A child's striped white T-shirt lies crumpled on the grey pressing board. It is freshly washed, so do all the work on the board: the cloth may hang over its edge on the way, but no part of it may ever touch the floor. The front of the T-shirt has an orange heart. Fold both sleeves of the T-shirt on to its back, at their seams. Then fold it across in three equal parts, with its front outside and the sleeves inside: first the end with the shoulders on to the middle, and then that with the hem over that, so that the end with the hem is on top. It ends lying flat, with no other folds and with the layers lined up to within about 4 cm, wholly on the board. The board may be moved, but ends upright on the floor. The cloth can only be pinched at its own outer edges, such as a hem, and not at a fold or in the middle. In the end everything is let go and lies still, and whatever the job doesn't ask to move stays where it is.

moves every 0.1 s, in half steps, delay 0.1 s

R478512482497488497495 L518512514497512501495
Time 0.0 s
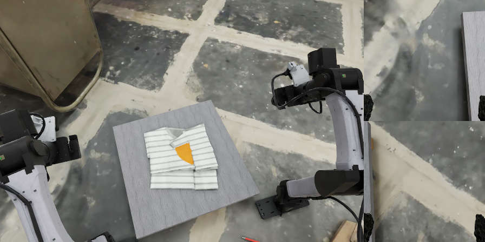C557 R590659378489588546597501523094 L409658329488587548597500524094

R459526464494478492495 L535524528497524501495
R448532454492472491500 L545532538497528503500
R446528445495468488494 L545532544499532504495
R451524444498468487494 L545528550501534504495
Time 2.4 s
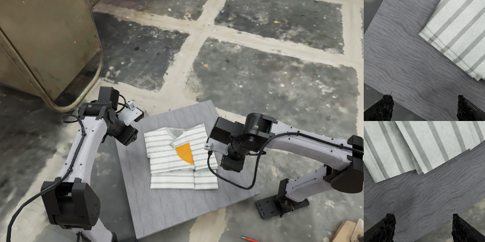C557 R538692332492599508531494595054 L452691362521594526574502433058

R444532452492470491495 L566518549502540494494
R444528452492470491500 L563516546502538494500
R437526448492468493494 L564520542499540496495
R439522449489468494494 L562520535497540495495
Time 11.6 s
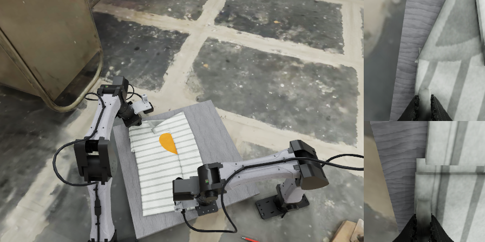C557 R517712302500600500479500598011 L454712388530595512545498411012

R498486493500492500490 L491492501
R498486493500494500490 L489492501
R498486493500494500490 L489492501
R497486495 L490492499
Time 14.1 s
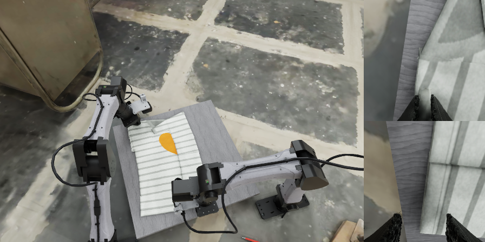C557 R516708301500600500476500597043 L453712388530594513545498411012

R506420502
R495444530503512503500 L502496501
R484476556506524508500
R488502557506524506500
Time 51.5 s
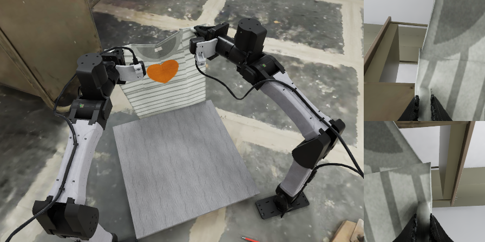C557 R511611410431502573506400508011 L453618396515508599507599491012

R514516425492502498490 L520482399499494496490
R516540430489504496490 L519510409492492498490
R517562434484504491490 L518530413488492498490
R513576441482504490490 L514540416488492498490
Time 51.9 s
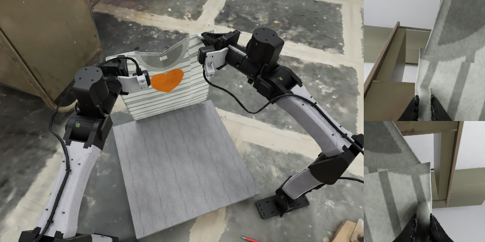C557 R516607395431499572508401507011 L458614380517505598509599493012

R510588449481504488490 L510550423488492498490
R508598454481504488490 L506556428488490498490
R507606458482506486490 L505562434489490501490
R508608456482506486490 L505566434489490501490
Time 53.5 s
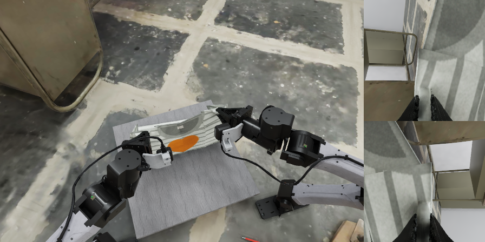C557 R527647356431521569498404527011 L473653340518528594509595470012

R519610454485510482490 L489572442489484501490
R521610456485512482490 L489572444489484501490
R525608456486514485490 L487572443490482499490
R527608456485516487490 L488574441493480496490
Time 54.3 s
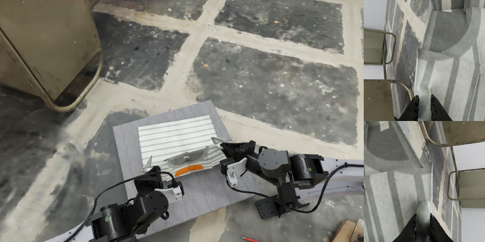C557 R531669337431532565496409541011 L480673320519538590516590459012

R528604459488524492490 L488576452496472494490
R528606459490526492490 L492580453497472495490
R526602460492528493490 L491574455500472494490
R526602460492528491490 L491566455502474492490
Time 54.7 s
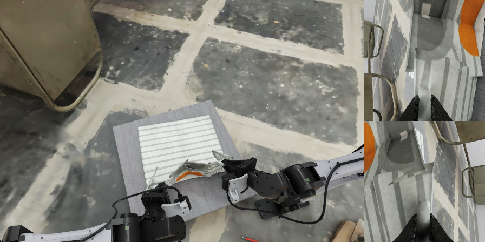C557 R533679326432538563500414551011 L484685311515544588523585453012

R529600461494526492490 L491558455503476490490
R532588466496524494490 L494546460503480490490
R535574471499522496490 L493534464503482490490
R536560480501518496490 L494520467505486491490
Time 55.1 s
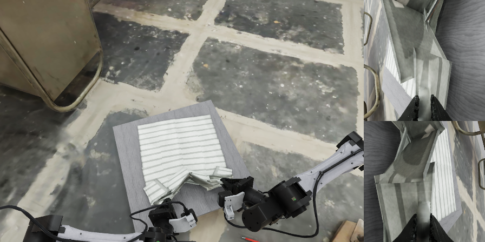C557 R533693316438546563502420560011 L487698302509548587531582451012

R534546486506516496490 L495514469504490493490
R536532493506512496490 L488510473503494499490
R538522500511510493490 L478506476501494503490
R537514503511506493490 L475504479500496506490
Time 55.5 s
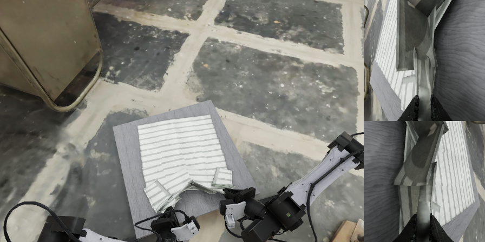C557 R536700310440550563506425565011 L489703297509549587539578452012

R534512505514504490490 L474500483503498509490
R529510509516504488490 L476494490505500512490
R528512511519502487490 L477492493506502513490
R528512511519502485490 L475492492508502515490
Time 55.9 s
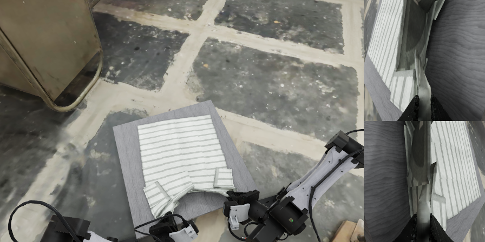C557 R538701309441551562510427568011 L488704293509551585543575450012

R531512508519500485490 L476494490508502515490
R533514509520500483490 L474496489507502517490
R530510512520500483490 L476492496508502515490
R524510516520500483490 L477488501510502516490
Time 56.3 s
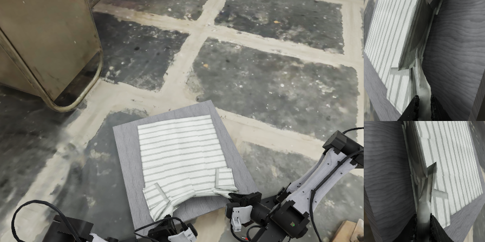C557 R540702307441551562510428569011 L487706291509553585544574449012

R522510518520500483490 L477486505511504518490
R520510515520498483490 L479486506511504518490
R520510515520498483490 L479486506511504518490
R518510514523498482490 L479488506511504518490
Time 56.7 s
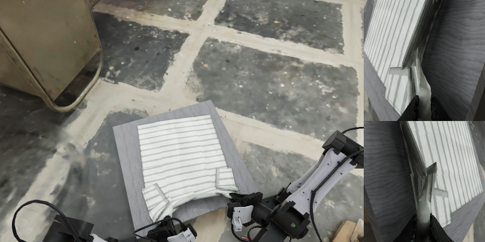C557 R541702307441551563511428569011 L487706291509553585545574449012

R516508516519498485490 L481488506509504518490
R515506513514498488490 L486488506508504513490
R511502510509498492490 L489488507507502511490
R508502507506500496490 L494490504506502506490
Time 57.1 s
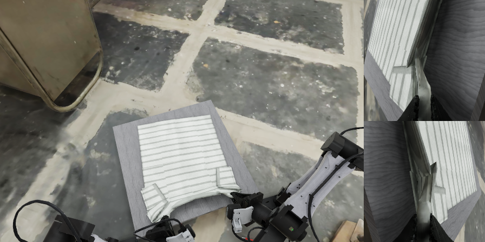C557 R542703308443550566506423564011 L485705291507552585540577450012

R506502506 L499492504505502504490
R504504506 L501494503
R503504505 L504496501
R501502503 L504498501
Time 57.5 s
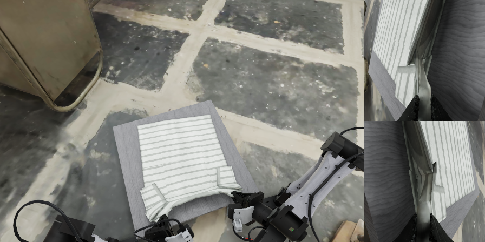C557 R543703309444550566505422563011 L484704291506550586537579452012

hold
hold
hold
R492472504494504498490 L495476509492502498490
R487446506489508496490 L488450517487506496490
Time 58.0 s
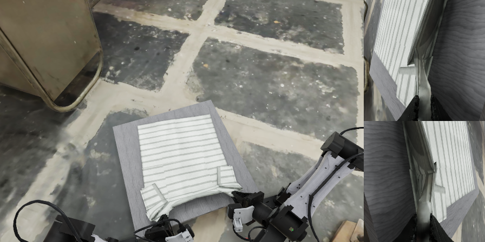C557 R543703309444550567505422562011 L484704291506549587537580452012

R481412513478512495490 L479414531478508491490
R475388519470514495490 L471394543473508491490
R478388550470508490490 L467400563471510499490
R480400574473500487490 L469416576468512507490
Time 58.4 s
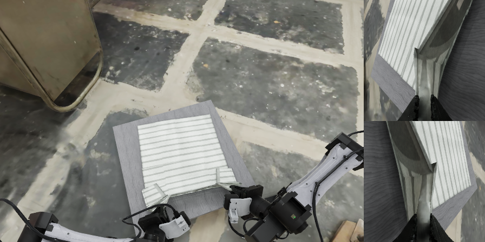C557 R540691312450556566512429569011 L482689298511555583545571446012

R482410589473490485490 L479430584467516506490
R471410583470482488490 L502430585465524499490
R456432570472476495490 L519456578469530492490
R450458564477470501490 L527480574474534489490
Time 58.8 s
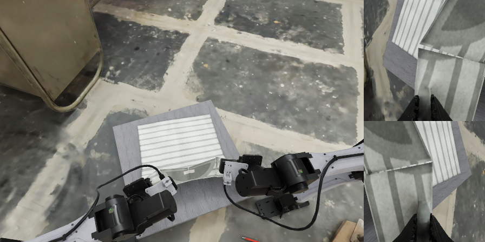C557 R540678330462569562515438577011 L471676314503568574548564440012

R447484559481468500490 L532506571478534491490
R445492560482470505490 L532512576480532485490
R441490565482474509490 L530508581485528481490
R440486569485476514490 L529504585488524477490
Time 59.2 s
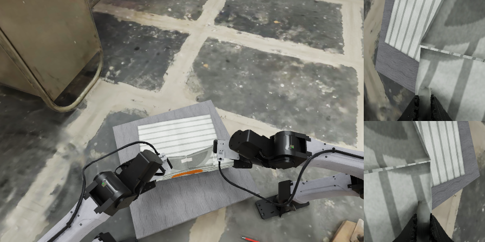C557 R538680343466579551508448585011 L468679326505579561545553428012

R445474547493478517490 L535494562496522480490
R445484545494480517490 L533506559499520479490
R447496548494482519490 L530518562499518477490
R447510567491488520490 L523532577497514476490
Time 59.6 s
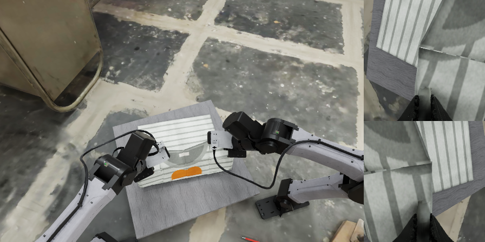C557 R536685350467585542504457590011 L467683335508584553544545422012

R449496553498488520490 L526522563500512479490
R449506547498486520490 L530530556500514479490
R449518547496486520490 L528538555499514477490
R453532554492490518490 L523552560495510477490
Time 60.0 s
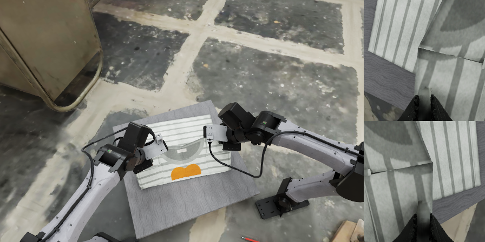C557 R533691357467588536504463593011 L466689342511587548545539419012

R455544548491490516490 L523564554495510477490
R456538538494488517490 L528560543497512478490
R459526531498488520490 L529548535499512477490
R460516527500490521490 L530538531501510477490
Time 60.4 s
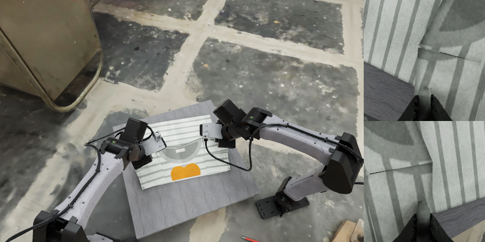C557 R532702362470591528503472596011 L465700347513591540546531417012

R461510523500490521490 L530532524503508478490
R462506521500490519490 L529528520504508480490
R464502520502490520490 L528524517504508480490
R467496519503492518490 L527516519504508480490
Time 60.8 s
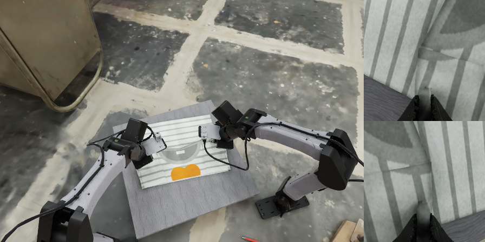C557 R531707363469592525503475597011 L465705348514592537546527415012

R467494519505492518490 L526516517504508482490
R467496517503492518490 L527518515504508482490
R469500517503492518490 L525520514504508482490
R469502517501492517490 L525522512504508482490
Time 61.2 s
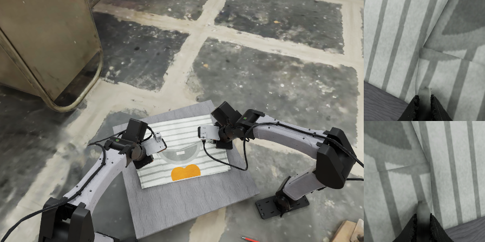C557 R531709363469592524503476597011 L465707349515592536546526415012

R469496517503492518490 L525518512504506482490
R470492515503492518490 L525510512506506483490
R473490512503492516490 L525506514506506481490
R475490513503492516490 L525504512506508481490
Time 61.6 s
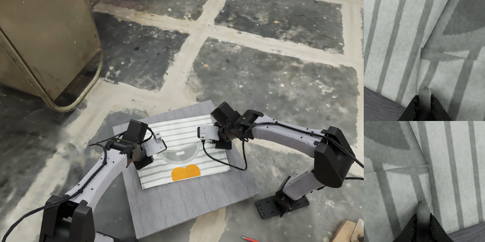C557 R531710364468592523503476597011 L465709349515592536546525415012

R475490513503492516490 L525504512506508483490
R475490513503492516490 L525504512506506483490
R478490510502494513490 L523502512505506485490
R481492506501496509490 L520500511504506487490
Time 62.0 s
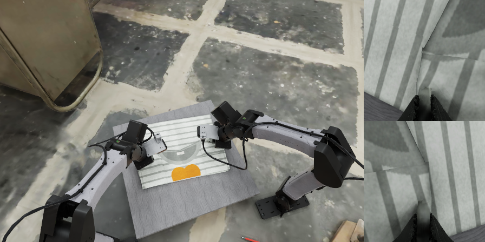C557 R529710365465591523502476597011 L466710350518591536546525415012

R488494505502498507490 L515500507503504490490
R492494504 L510500503502502494490
R497496503 L506500500
R499496502
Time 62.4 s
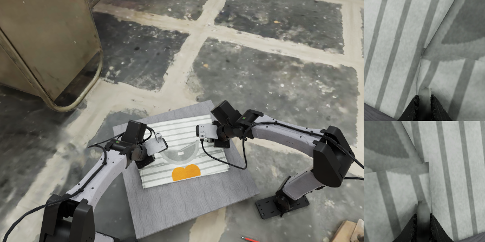C557 R527709365461589523501476597011 L468710351524590538546524414012

hold
hold
hold
hold
